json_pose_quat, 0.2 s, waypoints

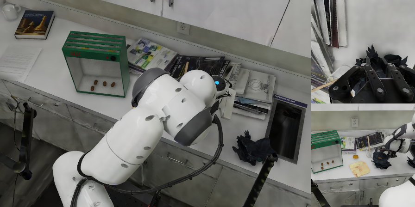R 649 -120 112, 26 11 -96, -94 -20 -28, 30. Camera -135 -285 1227, 52 28 -80, 47 -88 0
{"arm": {"position": [0.649, -0.120, 0.112], "rotation": [0.125, -0.773, 0.618, -0.068], "gripper": 0.030}}

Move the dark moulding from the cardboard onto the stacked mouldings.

{"arm": {"position": [0.654, -0.123, 0.110], "rotation": [0.121, -0.776, 0.615, -0.071], "gripper": 0.000}}
